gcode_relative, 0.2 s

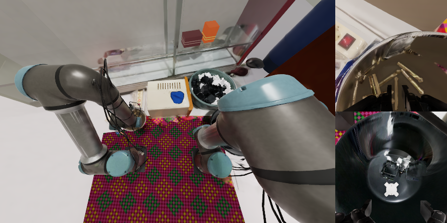R 227 -571 94, -1 0 -100, 100 -8 -1, 87. L 370 351 -154, 11 -14 -98, -80 -60 0, 22. Camera 67 9 747, 38 1 -93, 2 -100 -1

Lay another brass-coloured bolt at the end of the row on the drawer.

T1 G91 G1 X0.0 Y0.0 Z0.0 A0.0 B0.0 C0.0 S87.5
T2 G91 G1 X0.1 Y-0.1 Z-1.9 A0.0 B0.0 C0.0 S17.4
